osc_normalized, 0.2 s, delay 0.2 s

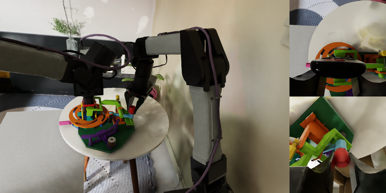R 340 -158 89, 5 7 -100, -56 -82 -9, 24. L 369 3 159, 87 4 -50, 4 -100 -1, 40. Camera -269 -20 560, 80 -24 -55, -21 -97 11

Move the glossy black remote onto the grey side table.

[0.000, -0.001, -0.010, 0.011, 0.009, 0.009, 1.00, 0.000, 0.000, 0.000, 0.000, 0.000, 0.000, 1.00]
